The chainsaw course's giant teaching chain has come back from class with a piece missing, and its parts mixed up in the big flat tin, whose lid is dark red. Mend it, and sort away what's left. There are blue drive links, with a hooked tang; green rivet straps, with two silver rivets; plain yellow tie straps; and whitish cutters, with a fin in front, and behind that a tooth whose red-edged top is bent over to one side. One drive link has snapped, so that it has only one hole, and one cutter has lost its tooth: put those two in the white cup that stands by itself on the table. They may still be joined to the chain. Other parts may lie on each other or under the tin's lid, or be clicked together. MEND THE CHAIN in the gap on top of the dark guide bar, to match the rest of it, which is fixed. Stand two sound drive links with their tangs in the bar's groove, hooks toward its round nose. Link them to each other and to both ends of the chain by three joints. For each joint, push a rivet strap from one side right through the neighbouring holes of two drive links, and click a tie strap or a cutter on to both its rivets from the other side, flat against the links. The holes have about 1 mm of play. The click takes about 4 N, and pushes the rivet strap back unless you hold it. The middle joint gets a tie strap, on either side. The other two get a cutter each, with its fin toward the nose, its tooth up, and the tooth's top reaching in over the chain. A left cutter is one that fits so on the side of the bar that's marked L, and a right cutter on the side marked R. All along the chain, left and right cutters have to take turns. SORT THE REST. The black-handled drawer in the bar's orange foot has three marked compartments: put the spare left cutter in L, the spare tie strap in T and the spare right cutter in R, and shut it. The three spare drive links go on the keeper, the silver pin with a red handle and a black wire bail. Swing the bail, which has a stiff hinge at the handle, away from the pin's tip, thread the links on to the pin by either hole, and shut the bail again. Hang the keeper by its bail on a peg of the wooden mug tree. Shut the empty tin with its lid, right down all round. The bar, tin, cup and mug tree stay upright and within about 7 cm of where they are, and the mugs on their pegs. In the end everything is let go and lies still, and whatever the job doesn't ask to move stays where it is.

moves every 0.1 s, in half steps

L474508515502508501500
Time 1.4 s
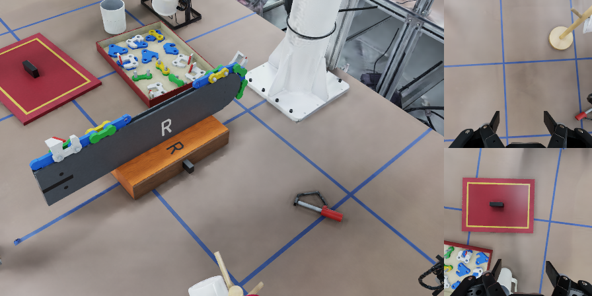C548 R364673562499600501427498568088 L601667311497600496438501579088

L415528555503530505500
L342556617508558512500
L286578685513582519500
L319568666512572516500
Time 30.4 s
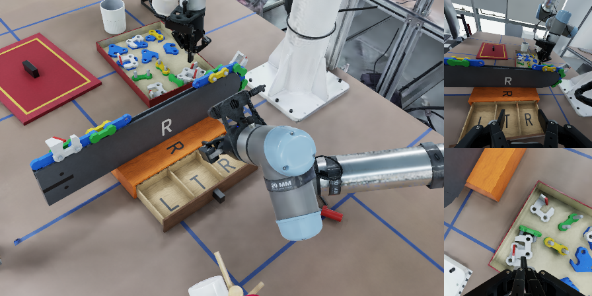C548 R482710525499600490408503540000 L502673413465563569581482556070

L481332571556516509500
L482332569556516509500
L481332568556516509500
L481332568556518509500
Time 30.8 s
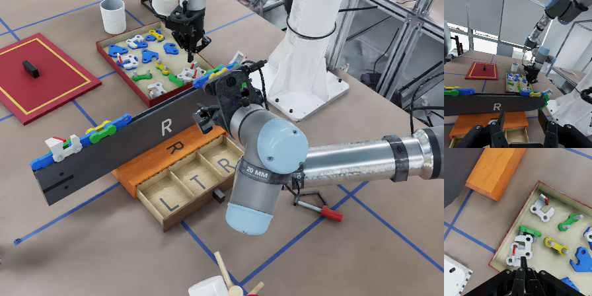C548 R482710525499600490408503540000 L499655421467546583584475548070

L481332568557518510500
L485372551543514508500
L491412535530510505500
L497450519516506503500
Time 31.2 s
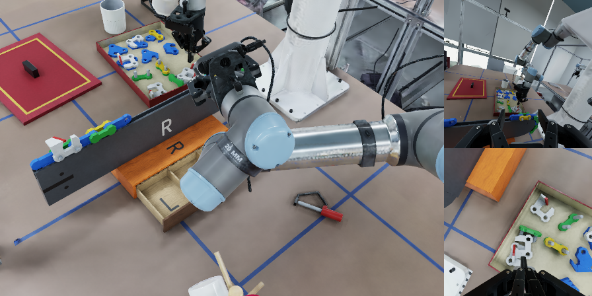C548 R482710525499600490408503540000 L497636429472525592588469536070

L498474509507502501500
L499488504
L499494502
L500496500
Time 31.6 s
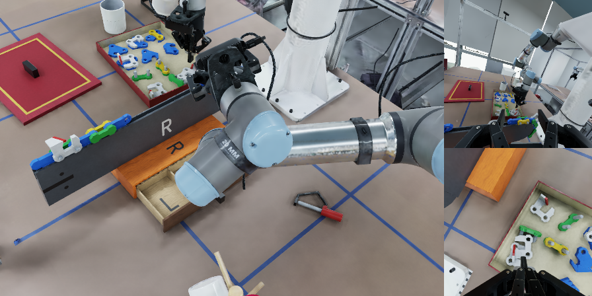C548 R482710525499600490408503540000 L497634429472523593588468534070

hold
hold
hold
hold
hold
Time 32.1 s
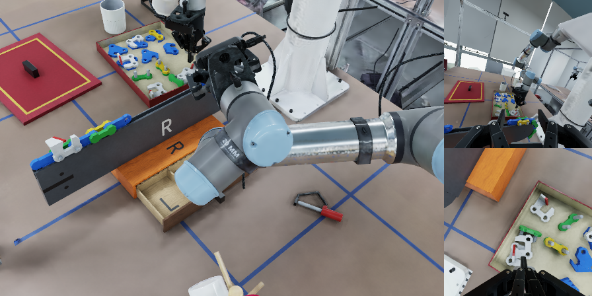C548 R482710525499600490408503540000 L497634429472523593589469534070

R498504499500500500540
R498508499500500500540
R498510499500500500540
R500512497500500500540
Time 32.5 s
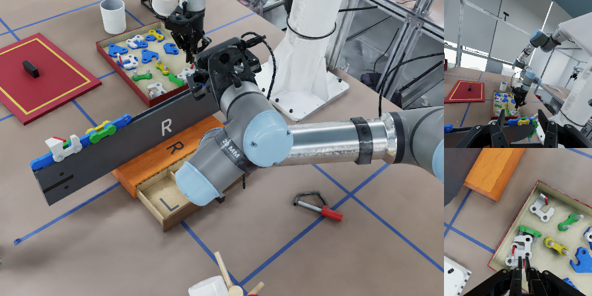C548 R482711525498600491408502540017 L497634429472523593588469535070

R500514497500500500540
R501514498500500500537
R501516498500500500523
R501516498500500500522
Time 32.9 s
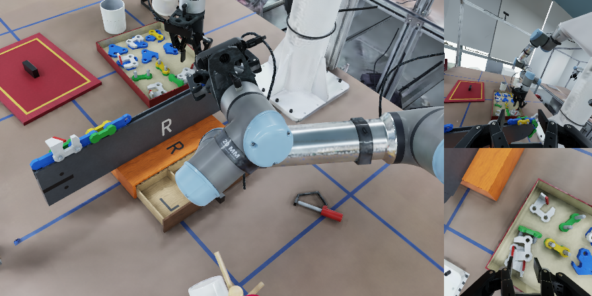C548 R482713524498600491408502540051 L497634429472523593588469534070

R503522497500500500516
R503528497500500500505
R503530497
R503532497
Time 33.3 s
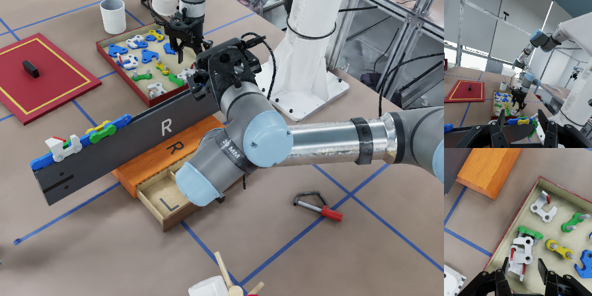C548 R481716524498600491408502540062 L497634429472523593588468535070

R503530497
R503526497
R503524497
R503520497
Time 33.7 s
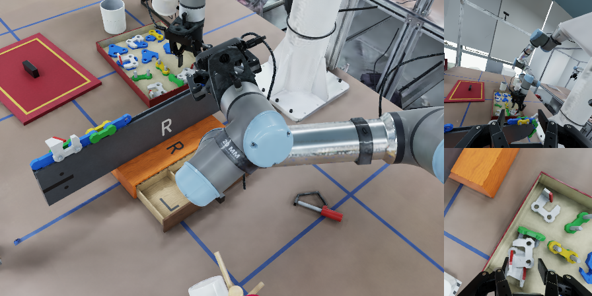C548 R481719524498600491408502540062 L497634429472523593588468535070

R503518497
R504514498
R504512498
R504510498
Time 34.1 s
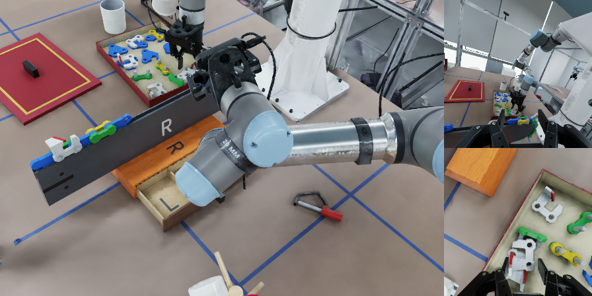C548 R481721524498600491408502540062 L497634429472523593588468535070

R503508500
R503506500
R503504500
R503502500
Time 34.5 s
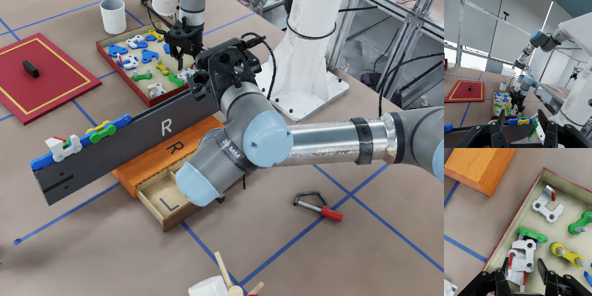C548 R481722524498600491408502540062 L497634429472523593588468535070

R503502500498500499460
R503500500498500499460
R503500500500500500460
hold
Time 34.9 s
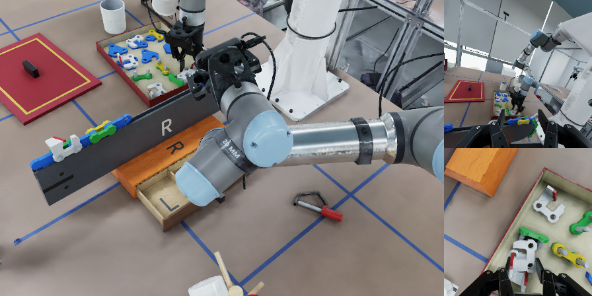C548 R482722523498600490408502540052 L497634429472523593588468535070

R499500502500500500460
R499500502500500500460
R499500502500500500460
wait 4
R500486503
R499470504
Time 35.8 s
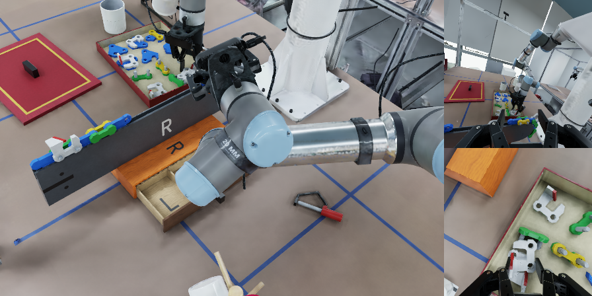C548 R482722523498599490408502540052 L497634429472523593588469535070

R500454506
R500442506
R500436506
R500434506
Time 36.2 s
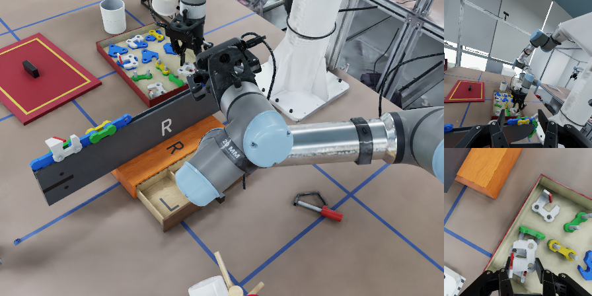C548 R482716524498600490408502540052 L497634429472523593588469535070

R499448504
R497464503
R499478502
R497488500
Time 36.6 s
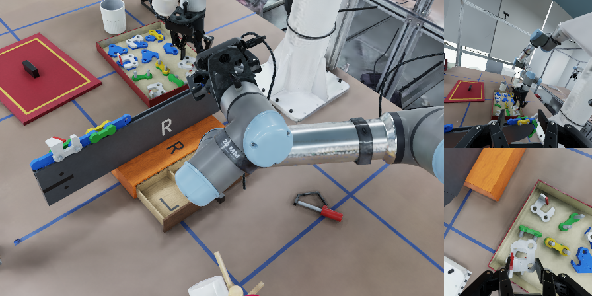C548 R482711525498600490408502540052 L497634429472523593588469535070

R497492500
R497494500
R497496500
hold
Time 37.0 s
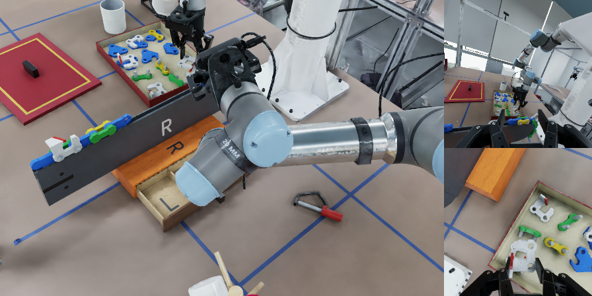C548 R482710525498600490408502540052 L497634429472523593588469535070

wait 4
R505496488496498499490
R511480457487494494490
R521452412471488485490
R530418365453480481490
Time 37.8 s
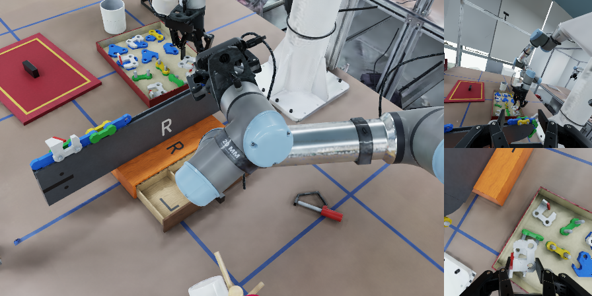C548 R483708520501599485408507538052 L497634429472523593588469535070

R535380329437474475490
R536346309425468474490
R532322308418466476490
R528312325418464479490
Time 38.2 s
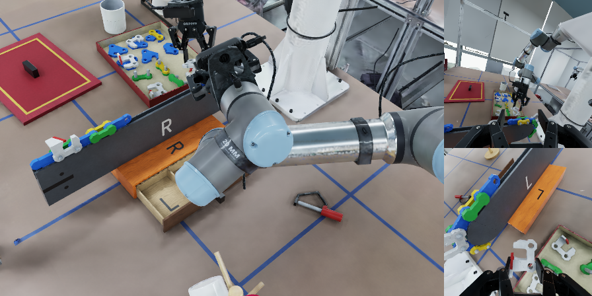C548 R487691498515590458406526522052 L497634429472523593588469535070

R520324355427468484490
R513358394443476490490
R508404433460484494490
R504442461476490497490
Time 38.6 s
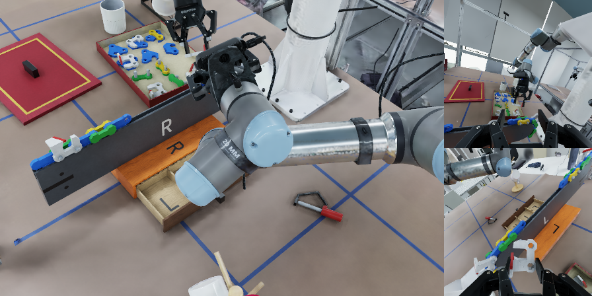C548 R489673484525575439406534503052 L497634429472523593588469534070

R503470481487494499490
R501486490494498500490
R501494496
hold
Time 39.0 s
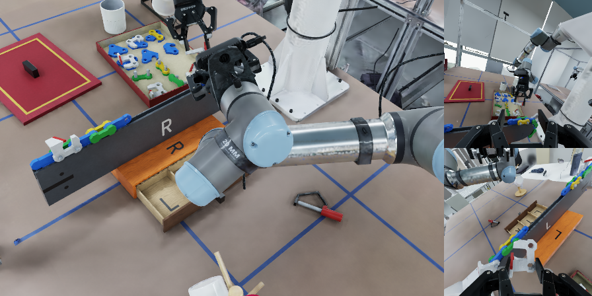C548 R489671482526573437406534501052 L497634429472523593588469535070

hold
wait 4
R504498490497498497490
R509486460487496497490
R517468417471492493490
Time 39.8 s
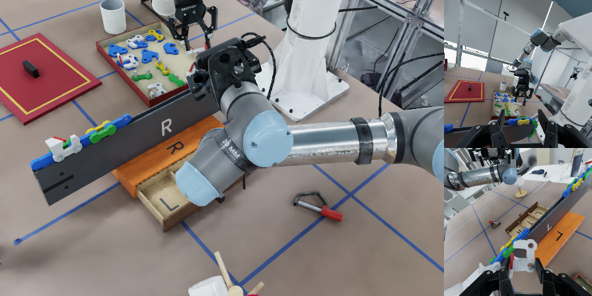C548 R490670481527571435406535499052 L497634429472523593588469534070

R522444371454488492490
R527418335438484491490
R528394315428482491490
R528376312423482491490
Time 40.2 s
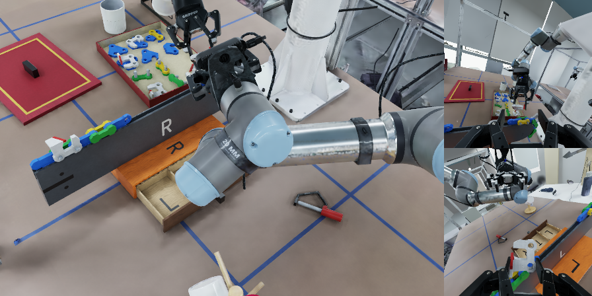C548 R494661463534554423408536486052 L497634429472523593588469534070

R524370327424482492490
R518376354432486493490
R511400393447488497490
R507432432464492498490
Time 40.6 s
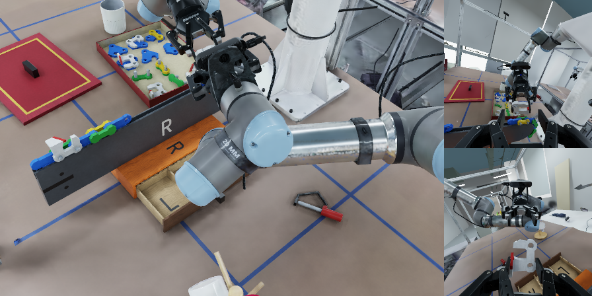C548 R497647444540529413411533470052 L497634429472523593588469534070

R502460462480496499490
R499480480490498499490
R498492490
R497496495
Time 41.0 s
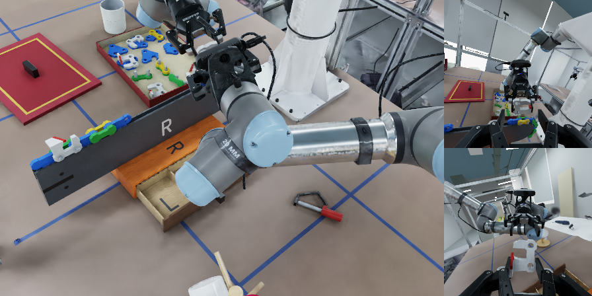C548 R497643441542523412411531466052 L497634429472523593588469534070

R495500496
R496500499
hold
hold
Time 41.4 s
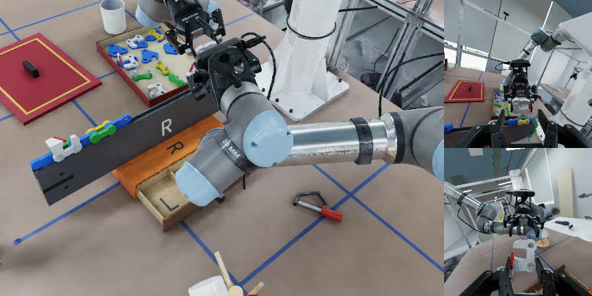C548 R497643441542523412411531466052 L497634429472523593588469534070

hold
hold
L498502509503498503490
L497502516506498502490
L494504522507496504490
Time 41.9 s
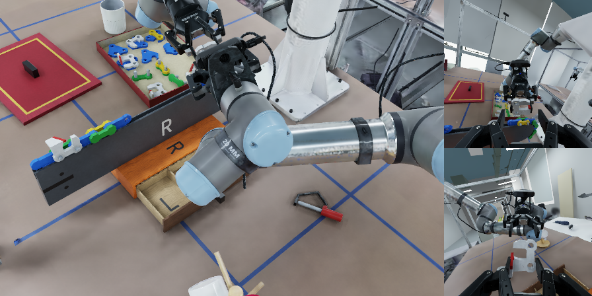C548 R497643441542523412411531466052 L497634430472523593588469535070

L494504522507496504490
L494504522506496502500
L493504520
L494504519
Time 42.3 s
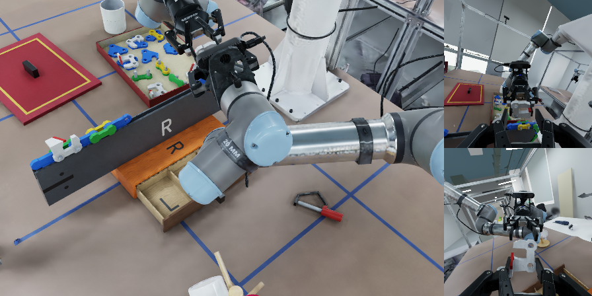C548 R496643441541523412411531466052 L496635433470520593588469535059

L494504519
L494504516
L495504514
L495504512
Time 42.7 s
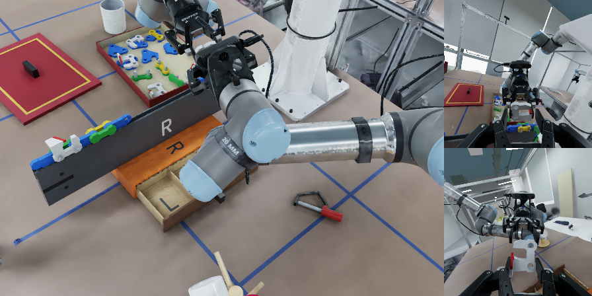C548 R496643441541523412411531466052 L495635435470519593588469535059

L495502512
L496502510
L496500510
L496500510
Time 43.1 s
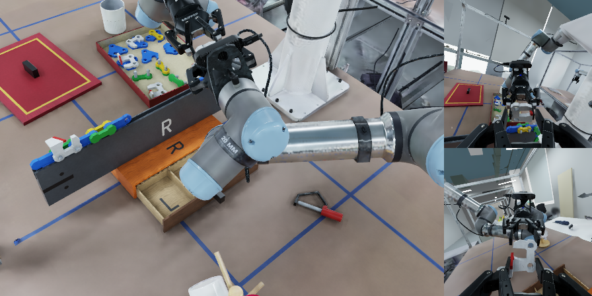C548 R497643441542523412411531466052 L495636436470519593588469535059

L496500510
L498500509
L498500509
L498500509
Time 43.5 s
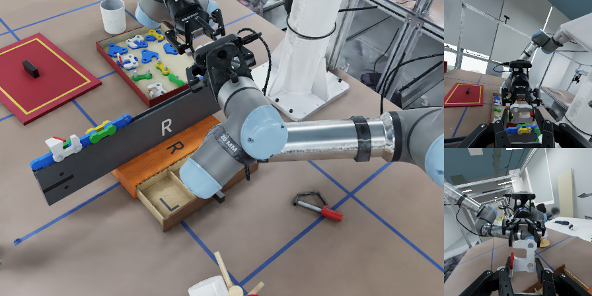C548 R497643441542523412411531466052 L495636437470519593588469535059

L496500507
L496502507
L496502507
L496500507
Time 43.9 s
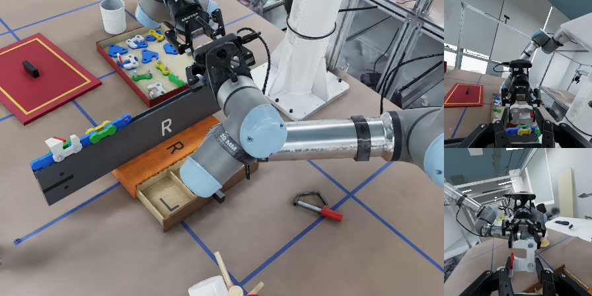C548 R497643441542523412411531466052 L495636438470519593588469535059

L495500509
L496500507
L498500506
L497498503502500501460
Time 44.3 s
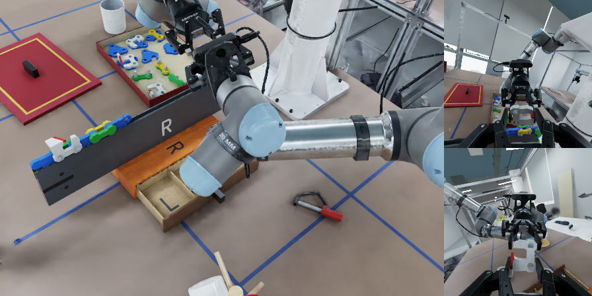C548 R497643441542523412411531466052 L494636439470519593588469535059

L499498502502500501460
L499498502502500501460
hold
L500500500500500500460
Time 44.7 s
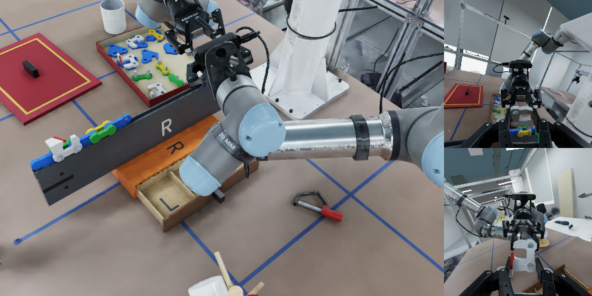C548 R497643441542523412411531466052 L494636439469519593588469535048

L500500500500500500460
L500500500500500500460
hold
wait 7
R500500500500500500514
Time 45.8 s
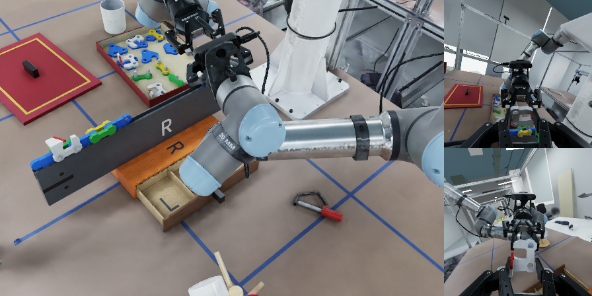C548 R497643441541523412411531466052 L494636439469518593588469535048

R500500500500500500511
R500500500500500500511
R500500500500500500511
R500500500500500500511
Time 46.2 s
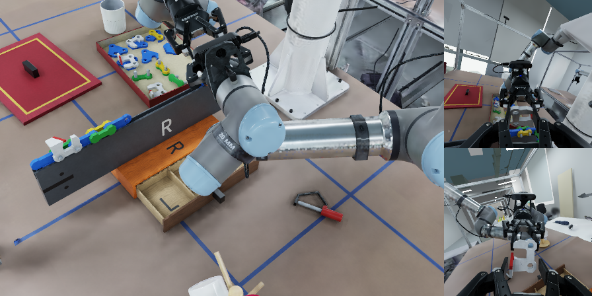C548 R497643441542523412411531466064 L494636439469518593588469535048

hold
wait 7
R496498507
R493496515
R489494522
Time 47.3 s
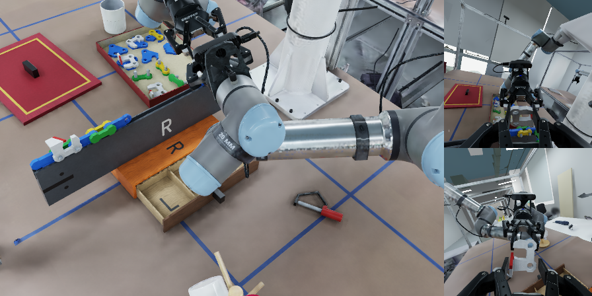C548 R496643441541523412411531466063 L494636439470519593588469535048

R486492528
R484490531
R482488532
R485488527
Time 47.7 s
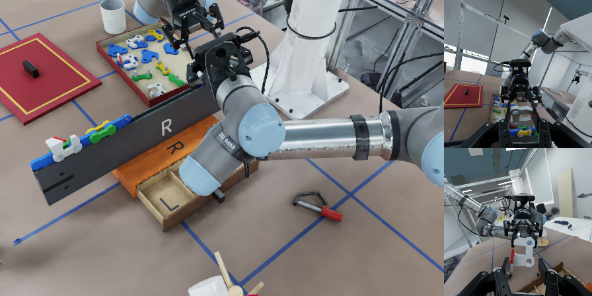C548 R495642445541523412411531466063 L494636439470519593588469535048

R472470542
R458450554
R459452550500500500467
R467460541500500500467
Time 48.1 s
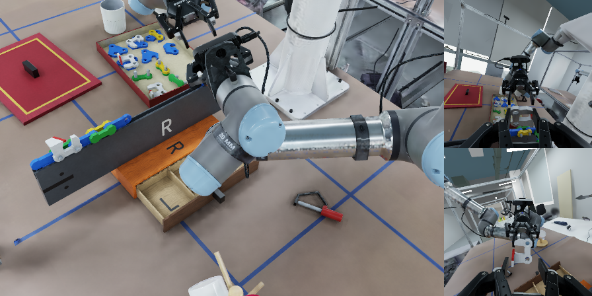C548 R491638450542523412411531466063 L494636439469519593588469535048

R478474526500500500467
R487484515
R493492508500500500477
R496496505500500500492
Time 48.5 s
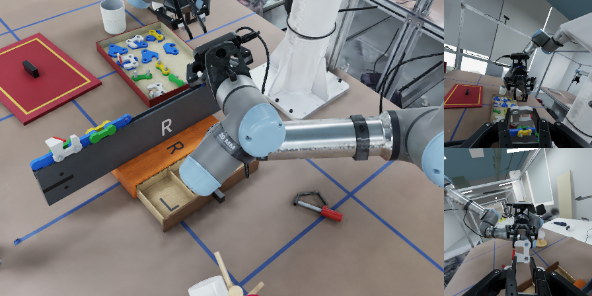C548 R489636452542523412411531466030 L494636439469519593588469535048

R497498503
hold
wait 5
L497512495489500506490
L494522489480500511490
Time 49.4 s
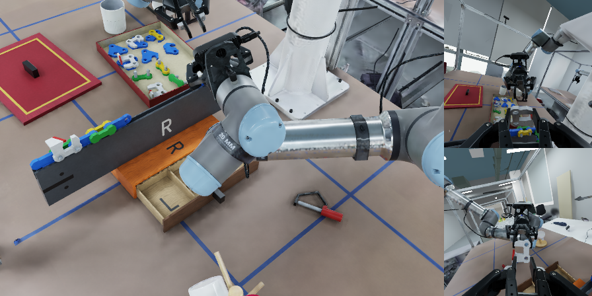C548 R489635453542523412411531466030 L494636439469519593589470535048

L490532484473500516490
L489538480466500521490
L488542477465500522490
L488542477462502522490
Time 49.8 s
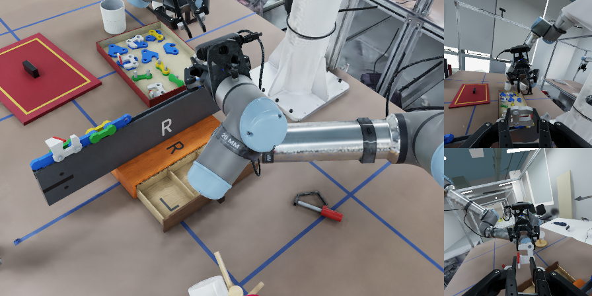C548 R489635453542523412411531466030 L493640437467528590590482539048

L490544475462502522490
L490544475462502522490
L490544475462502522490
L490544475460504521490
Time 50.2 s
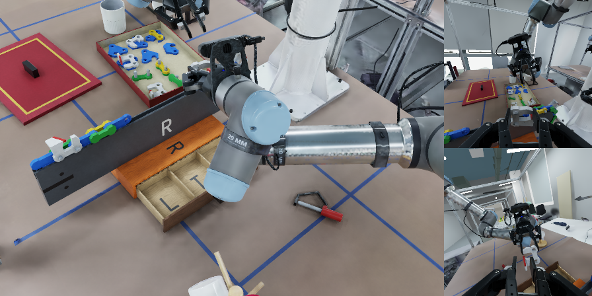C548 R489635453542523412411531466030 L491646434464539585592497540048

L488544477460504521490
L488544477460506521490
L490544478459506520490
L490546478459508520490
